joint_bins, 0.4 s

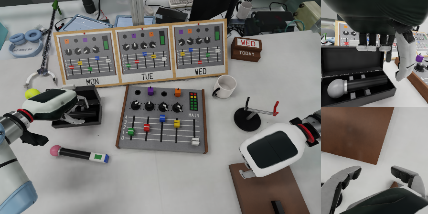R joints 45 -95 141 -200 -143 -147, 208 -320 149, 0 0 -100, -26 97 0, 52, tips 30 98 209, 31 163 208, 11 102 144, -14 105 142, -31 108 141. L joints -33 -104 -125 47 69 88, 503 282 118, -2 -33 -94, 98 -19 5, 54, tips -33 87 216, -34 155 215, -14 98 148, 10 103 143, 26 109 141. Camera 157 -4 779, 46 -5 -89, -12 -99 0

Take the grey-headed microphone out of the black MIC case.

128 128 128 128 128 128 144 128 128 128 128 128 128 128 128 128 128 128 128 128 128 128 133 128 124 136 120 129 136 128 128 128 128 128 128 128 128 128 128 128 128 128 128 128
